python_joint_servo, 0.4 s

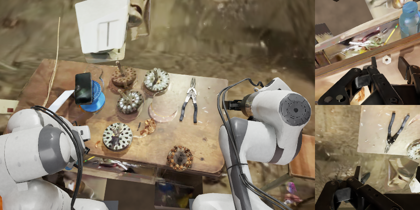R joints -5 -63 -8 -160 -2 126 -8, 347 -321 403, 48 1 -88, 3 100 4, 88. L joints -3 5 15 -168 -16 173 58, 316 351 12, 1 0 -100, 52 85 1, 40. Camera -34 -38 1170, 45 1 -89, -2 -100 -2
right.servo_j([-0.086, -1.100, -0.131, -2.785, -0.038, 2.191, -0.139])
right.gripper.move(0.088)
left.servo_j([-0.053, 0.091, 0.259, -2.927, -0.284, 3.015, 1.013])
left.gripper.move(0.040)

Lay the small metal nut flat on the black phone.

left.servo_j([-0.048, 0.080, 0.265, -2.930, -0.256, 3.005, 0.979])
